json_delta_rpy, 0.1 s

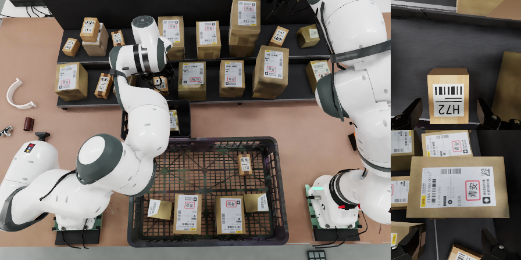R 679 -262 323, 3 34 -94, 100 -10 0, 89. L 484 194 112, -3 -2 -100, 12 -99 2, 79. Camera -90 32 1040, 34 0 -94, -1 -100 -1

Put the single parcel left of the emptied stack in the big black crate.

{"right": {"grip": 1.00}, "left": {"position": {"x": -0.9, "y": -0.4, "z": -4.8}, "rotation": {"roll": 0.2, "pitch": -0.1, "yaw": 0.0}, "grip": 0.87}}
